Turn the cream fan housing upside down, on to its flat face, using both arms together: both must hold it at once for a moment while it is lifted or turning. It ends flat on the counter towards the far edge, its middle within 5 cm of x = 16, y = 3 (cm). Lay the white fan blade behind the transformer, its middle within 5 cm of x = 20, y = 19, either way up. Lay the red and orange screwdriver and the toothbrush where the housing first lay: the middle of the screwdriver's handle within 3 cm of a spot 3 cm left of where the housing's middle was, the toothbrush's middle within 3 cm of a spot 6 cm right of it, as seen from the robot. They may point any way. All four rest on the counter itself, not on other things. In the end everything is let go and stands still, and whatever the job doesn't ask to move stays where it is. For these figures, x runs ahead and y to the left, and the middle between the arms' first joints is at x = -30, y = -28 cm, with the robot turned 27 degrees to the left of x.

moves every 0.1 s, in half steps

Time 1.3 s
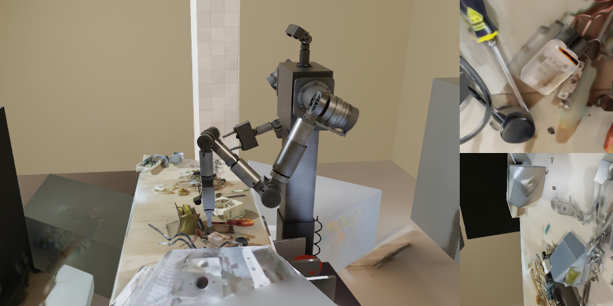C520 R497690819407537492536593504080e645652806 L483692606502600503491497600080e540668605

L493496513501502502500
R500504500 L489494523500506504500
R502504499 L477488552503512510494
R501504502 L468482570505514515494
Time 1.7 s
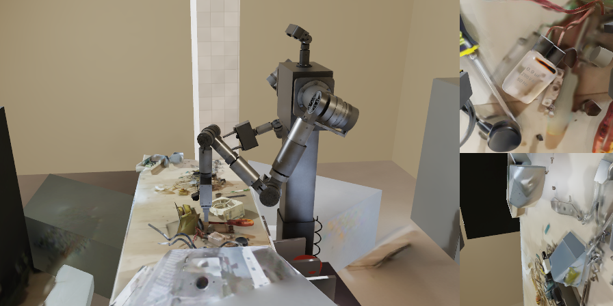C520 R497690819407537492536593504080e645652806 L479691614497600505497495600076e538668608

R501504502 L454476597505520520495
L447472614507524523500e483494533
L446470621507526523500e481492530
L445470619507524523500
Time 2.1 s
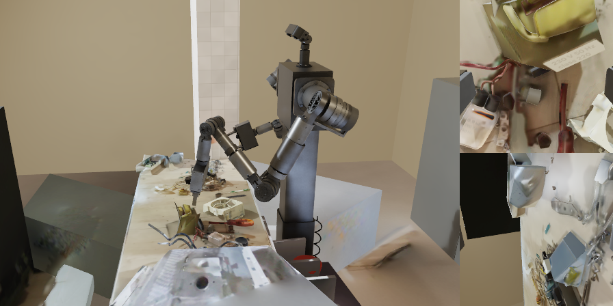C520 R497689819407537492536593504080e645652806 L469686635483598511513491599072e535667615

L443476623507524523500
L443484623507524523500
L444498620507524523500
L443510618506524521500e489494510
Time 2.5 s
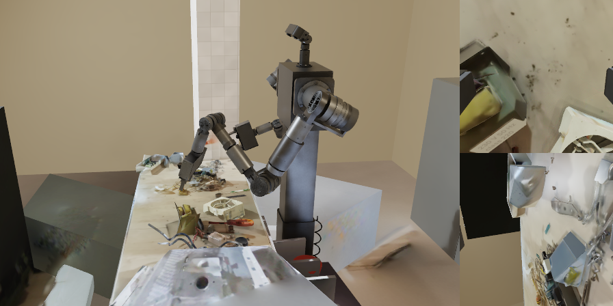C520 R497689819407537492536593504080e645652806 L455682661468592522532489594072e533665623

L440522617505522520500e487490502
L438534609504520521500
L438538609504520518500
L442538612504520518500
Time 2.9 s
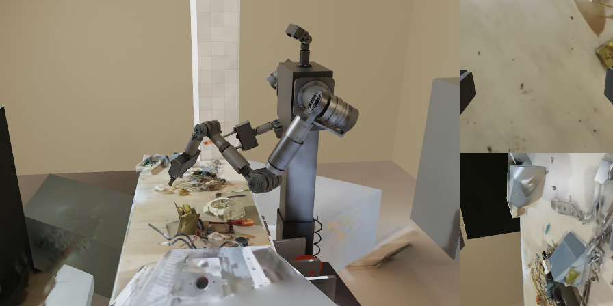C520 R497689819407537492536593504080e645652806 L440689689458584534549490586072e530664627

L441538614505520520500e478480513
L441540614505522520500e470472511
L439546602503522519500
L443552600503520519500
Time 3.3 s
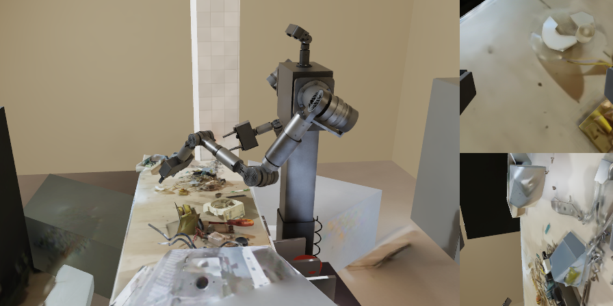C520 R497689819407537492536593504080e645652806 L428696710452576543562494578072e526660631

L454550588504516516500
L466548571504514513500e472468521
L479536547503510510500e474470506
L483528520496506506500
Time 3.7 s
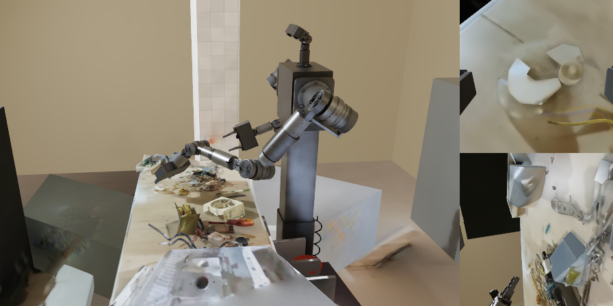C520 R497689819407537492536593504080e645652807 L420706726450569552570498571072e522654637

L492514511
L500502504
hold
hold
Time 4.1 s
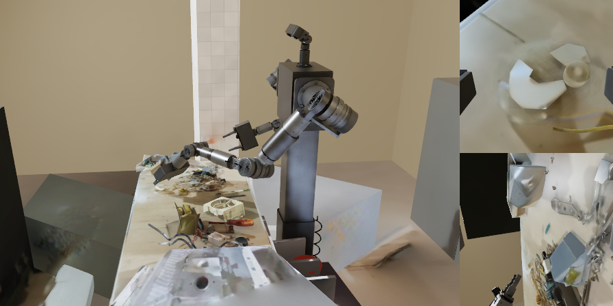C520 R497689819407537492536593504080e645652807 L419707727449569551571499571072e521653639

hold
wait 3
L498506501500506500493
L495510503500512500493
L488520504498516501500
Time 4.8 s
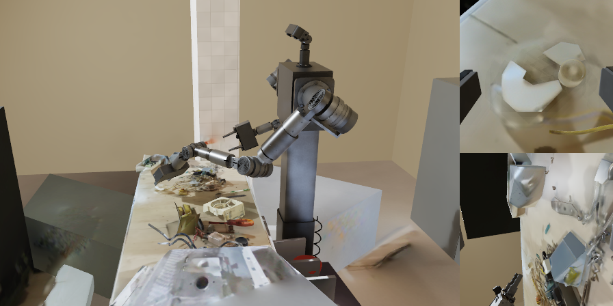C520 R497690819407537492536593504080e645652807 L419709728453569555575499566066e519650639

L486526507498518501500
L485528510500512500500
L486526512500508500500
L492518511
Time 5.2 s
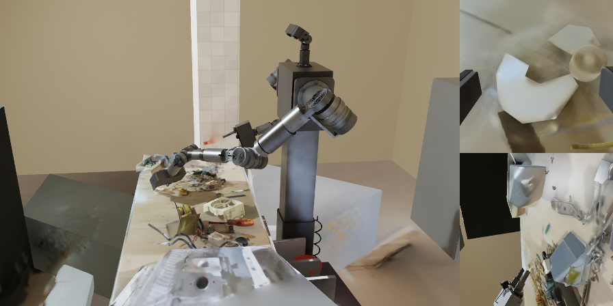C520 R497690819407537492536593504080e645652807 L416716729458570558581500559066e515643643

L494510510
L496504506
Le494492496
hold
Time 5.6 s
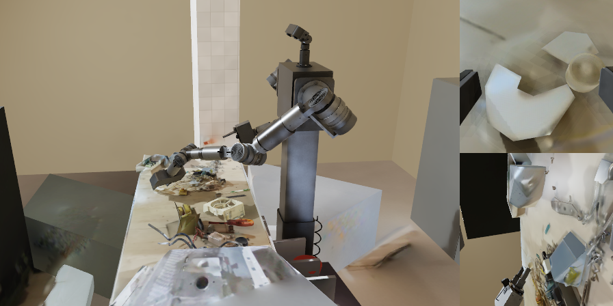C520 R497690819407537492536593504080e645652807 L416716731458569559581500558066e514640646

hold
hold
hold
hold
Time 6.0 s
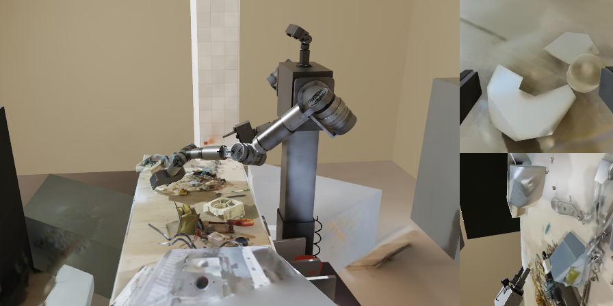C520 R497690819407537492536593504080e645652807 L416716731458569559581500558066e514640646

hold
L500502500
L500504500
L500504500
L500506500
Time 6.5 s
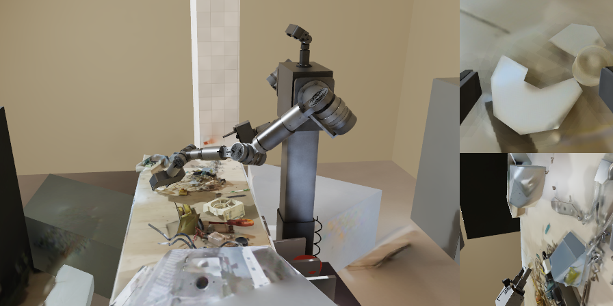C520 R497690819407537492536593504080e645652807 L416717730458570558581500559066e514640646

L500506500
hold
L501502502500500500495
L501504502501500502495
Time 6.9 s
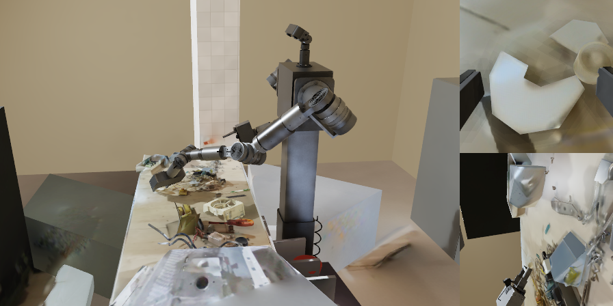C520 R497690819407537492536593504080e645652807 L416718730457569558581500559062e513640647

L501506502
L500506500e496490504
L500504500e495488503
L498504496
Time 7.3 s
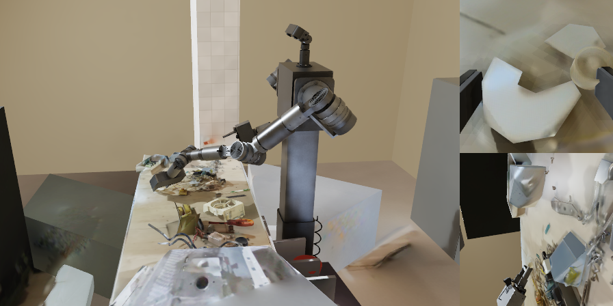C520 R497690819407537492536593504080e645652807 L416718731457569559581501559061e513639647

L500504500
L500504500
L500504500499500498495
L502502499499500498495
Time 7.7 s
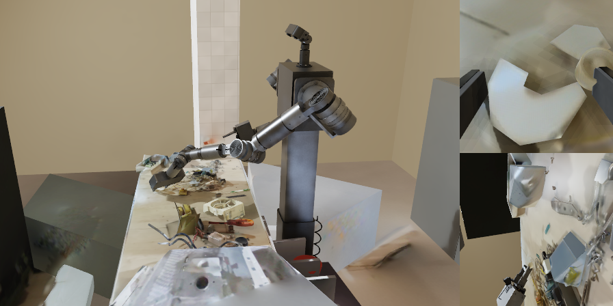C520 R497690819407537492536593504080e645652807 L415718731457569559581501559059e513638648

L500500500500500500493
L500500500500500500493
L500498500500500500493
L500500500500500500493
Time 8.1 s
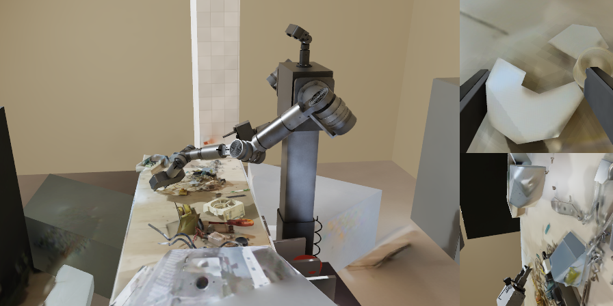C520 R497690819407537492536593504080e645652807 L415718731457569559581500559048e513638648

L500502500500500500493
L500500500500500500493
L500500500500500500493
L502500499499500498493
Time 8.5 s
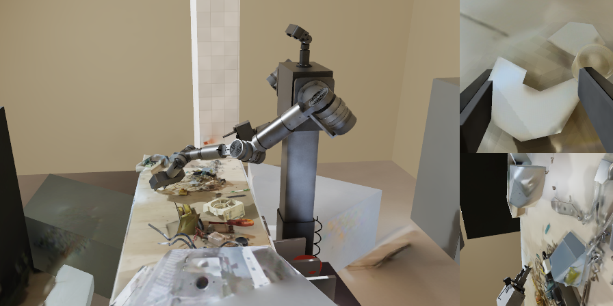C520 R497690819407537492536593504080e645652807 L415718731457569559581500559041e513638648

L501500502500500500493
L500500500500500500493
L500502500500500500495
L500500500500500500495
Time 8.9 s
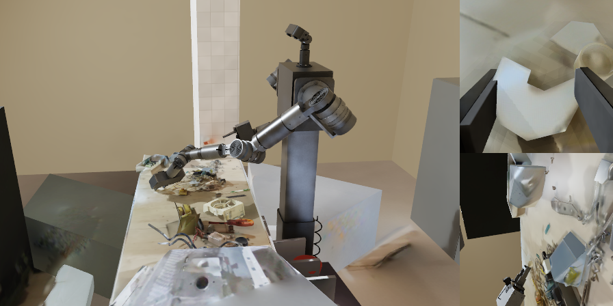C520 R497690819407537492536593504080e645652807 L415718731457569559581500559038e513638648

L500500500500500500507
hold
hold
hold
L498500496500496500500
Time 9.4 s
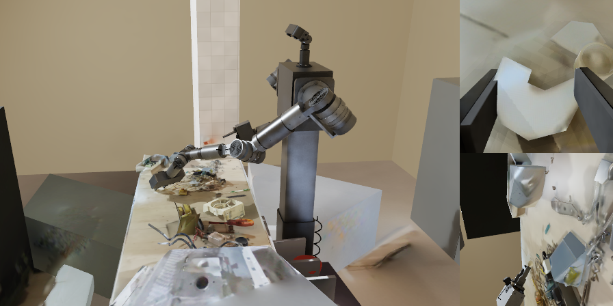C520 R497690819407537492536593504080e645652807 L415718731457569559581500559038e513638648

L496500493500492500500
L495502485498484501500
L491502478498478501500
L491506469498472501507
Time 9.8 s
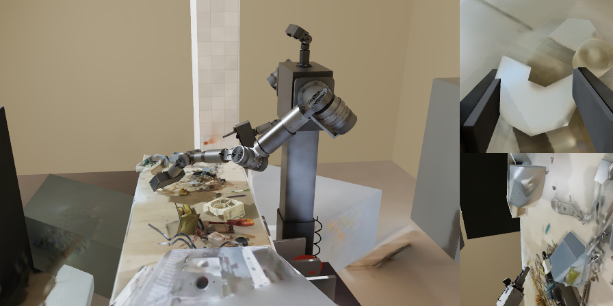C520 R497690819407537492536593504080e645652807 L413718728450569553573500568036e514643643

L487504466500466500500e536550500
L490504467500466500507e539548512
L494504470502462499500
L504504469500464500507
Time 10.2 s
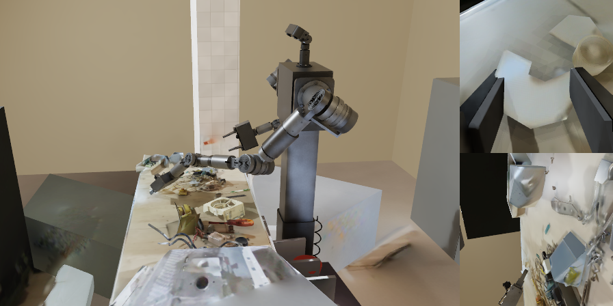C520 R497690819407537492536593504080e645652807 L410718719436569535549501587032e522652644

L513504467502466499500
L518504469502472499507
L520504472500478500500e517522489
L518502482500486500507e506512486
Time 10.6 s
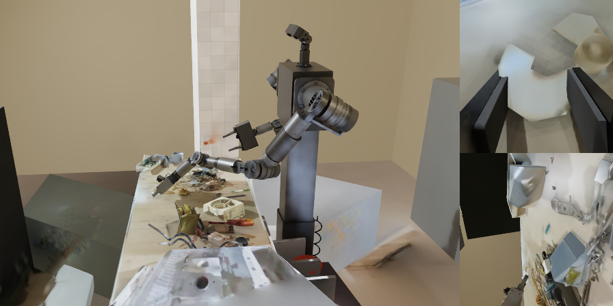C520 R497690819407537492536593504080e645652807 L413717713431569523531500595029e527658645

L511502486498492501500
L504502491500496500533
L504502498499500498533
L499500498500500500515
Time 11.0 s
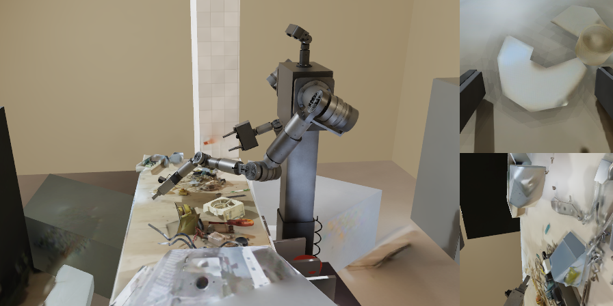C520 R497690819407537492536593504080e645652807 L414718712431569520528500596061e528659644

hold
hold
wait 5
L500498500499506498500
L501498502498512496500
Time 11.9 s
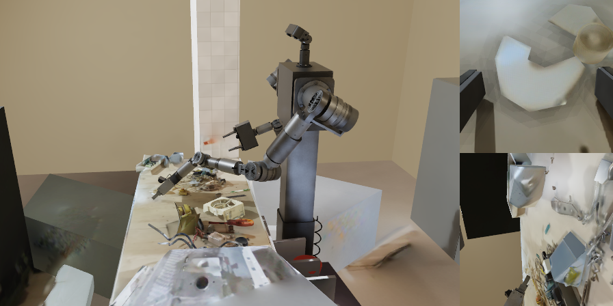C520 R497690819407537492536593504080e645652807 L415718712432570522531500595062e527658642

L498494501498526496500
L497490499497538495500
L491490491495544494500
L488488495496548496500
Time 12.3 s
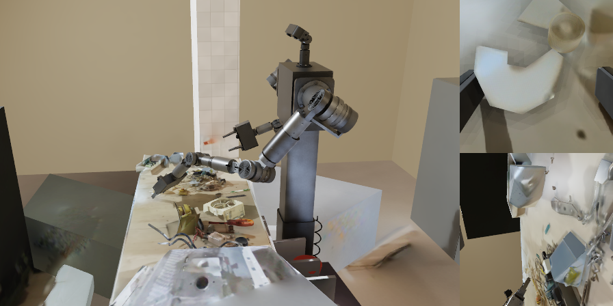C520 R497690819407537492536593504080e645652807 L416718714443573538555500584062e521654634

L483488493496544496495
L482492496496540496495e456434515
L482490500498528496500e471450532
L488490508500516496500
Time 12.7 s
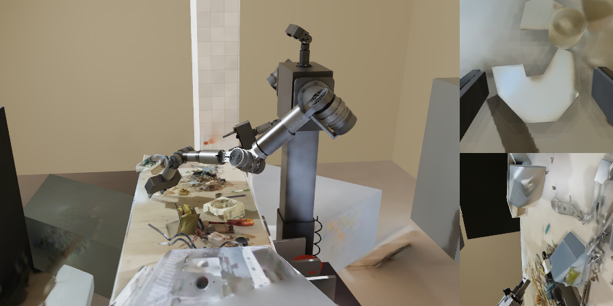C520 R497690819407537492536593504080e645652807 L413718712460576550578500563058e512641634

L495492507499508498500
L496492506
hold
hold
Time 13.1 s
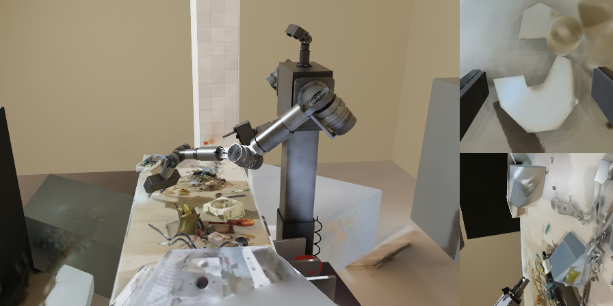C520 R497690819407537492536593504080e645652807 L413717713461577551579500561057e511638637

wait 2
L500502500500500500495
L500504500500500500495
L500506500
L500504500
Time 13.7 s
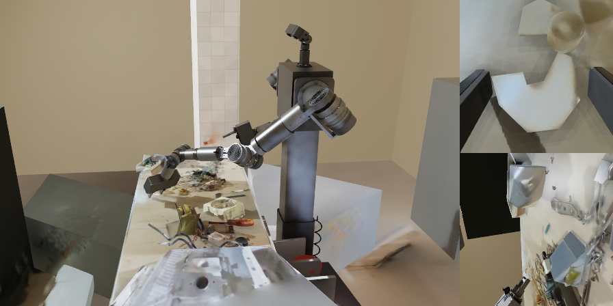C520 R497690819407537492536593504080e645652807 L413718713461577551579500561053e511638637

L500504500
hold
L500504500
L500504500
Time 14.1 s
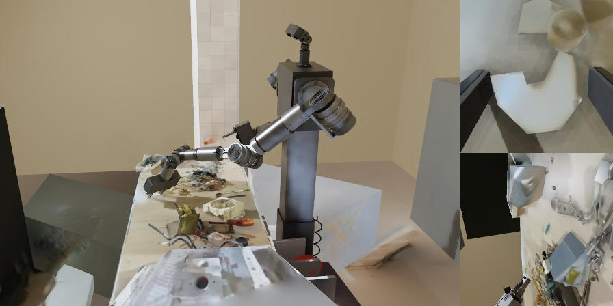C520 R497690819407537492536593504080e645652807 L413718713461577551579500561053e511638638

L500502500500500500495
L500502500500500500495
L500500500500500500493
L500500500500500500493
